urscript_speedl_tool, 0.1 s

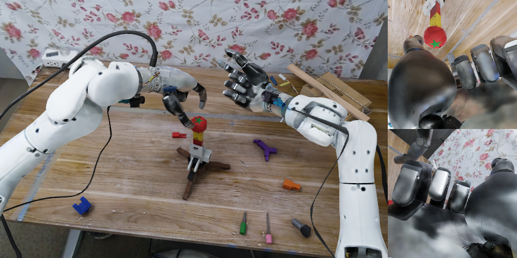R 78 512 605, -62 -45 65, 24 -89 -38, 52, tips 26 -128 249, 26 -192 248, 29 -143 144, 51 -138 138, 63 -148 117. L -2 599 492, 22 97 -12, 38 3 92, 59, tips -50 136 232, -48 206 231, -14 157 133, 6 159 130, 23 168 117. Camera 891, 0 80 60, 100 0 0

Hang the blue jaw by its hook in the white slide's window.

speedl(in_tool([0.000, 0.000, 0.000, 0.00, 0.00, 0.00]), a=5) # right
rq_move(110) # right
set_thumb([0.000, 0.000, 0.000]) # right
set_index([0.000, 0.000, 0.000]) # right
set_middle([0.000, 0.000, 0.000]) # right
set_ring([0.000, 0.000, 0.000]) # right
set_little([0.000, 0.000, 0.000]) # right
speedl(in_tool([0.004, -0.001, 0.001, 0.00, 0.00, 0.00]), a=5) # left
rq_move(87) # left
set_thumb([0.000, 0.000, 0.000]) # left
set_index([0.000, 0.000, 0.000]) # left
set_middle([0.000, 0.000, 0.000]) # left
set_ring([0.000, 0.000, 0.000]) # left
set_little([0.000, 0.000, 0.000]) # left
